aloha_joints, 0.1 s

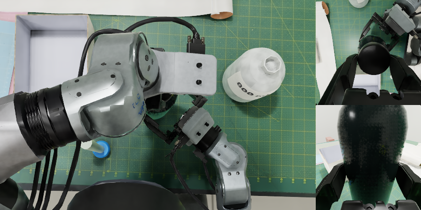R joints 4 -6 6 -39 5 17 46, 235 -21 138, 62 78 -1, 78 -62 -1, 70. L joints -150 37 -95 7 -81 68 -58, 233 -23 252, 0 -27 -96, -100 1 0, 47. Camera 149 2 784, 10 -4 -99, 3 -100 5
[-2.626, 0.643, -1.665, 0.130, -1.421, 1.181, -1.008, 0.58, 0.064, -0.106, 0.101, -0.682, 0.092, 0.293, 0.802, 0.85]

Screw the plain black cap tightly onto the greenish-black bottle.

[-2.598, 0.663, -1.673, 0.096, -1.376, 1.112, -1.040, 0.04, 0.064, -0.106, 0.101, -0.682, 0.092, 0.293, 0.802, 0.34]
